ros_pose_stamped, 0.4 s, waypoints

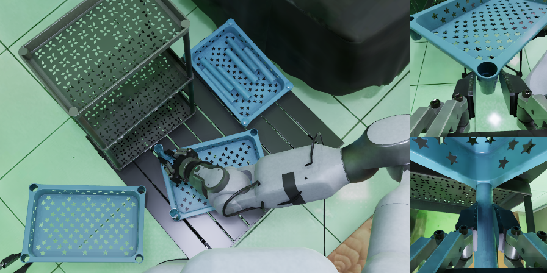R 354 158 97, 41 59 -70, -83 56 -1, 18. L 94 458 191, 53 -55 -64, -71 -70 1, 24. Camera 103 47 1340, 24 0 -97, -1 -100 0
right_pose: {position: {x: 0.3542, y: 0.1582, z: 0.0971}, orientation: {x: -0.431, y: 0.815, z: 0.178, w: 0.344}}
right_gripper: {position: 0.0175}
left_pose: {position: {x: 0.0939, y: 0.4582, z: 0.1905}, orientation: {x: 0.837, y: -0.348, z: 0.389, w: 0.167}}
left_gripper: {position: 0.0242}

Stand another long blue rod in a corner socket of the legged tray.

right_pose: {position: {x: 0.3480, y: 0.1537, z: 0.0864}, orientation: {x: -0.431, y: 0.817, z: 0.178, w: 0.338}}
right_gripper: {position: 0.0000}
left_pose: {position: {x: 0.0938, y: 0.4583, z: 0.1904}, orientation: {x: 0.837, y: -0.348, z: 0.389, w: 0.167}}
left_gripper: {position: 0.0000}
